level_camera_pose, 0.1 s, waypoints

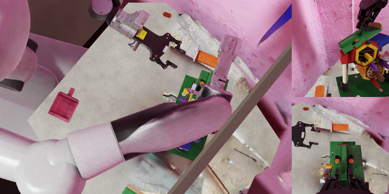R 153 1104 214, 11 94 33, 93 2 -36, 20. L 86 1242 336, 83 26 -49, -51 2 -86, 40. Camera 1343, 0 98 18, 100 0 0
R538776304511594533593502464020 L522811334583526451449502414040

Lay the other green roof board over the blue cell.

R530764291513594533593500463020 L522811334583526451449502414039
